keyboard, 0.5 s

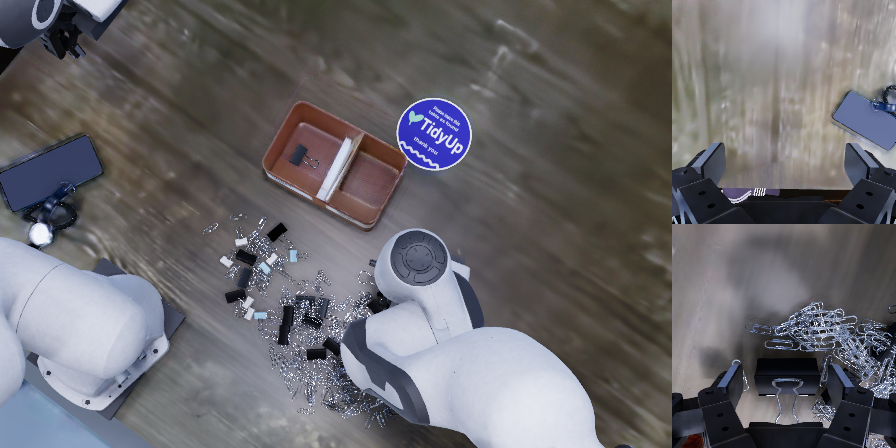R 98 1222 108, 0 100 0, -28 -1 -96, 62. L -311 924 423, -3 100 0, -56 -2 -83, 85. Camera 1252, 0 99 17, 100 0 0

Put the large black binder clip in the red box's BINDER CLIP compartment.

R> a1 x40
